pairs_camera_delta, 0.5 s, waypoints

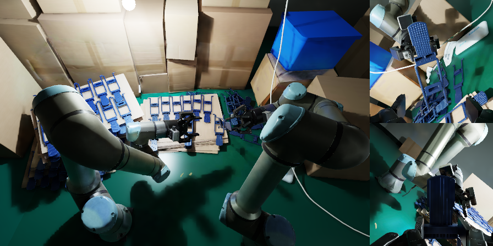R 202 6 904, -96 27 -10, -26 -96 -15, 47. L 64 15 915, 90 -7 42, -9 94 33, 77. Camera 992, 2 -57 -82

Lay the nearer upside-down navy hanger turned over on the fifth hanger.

R: position x=-13 y=-11 z=-11 rotation rx=+4.4 ry=-15.3 rz=+0.2 grip=-19 | L: position x=+51 y=-10 z=+1 rotation rx=-2.5 ry=+7.1 rz=-14.6 grip=-1
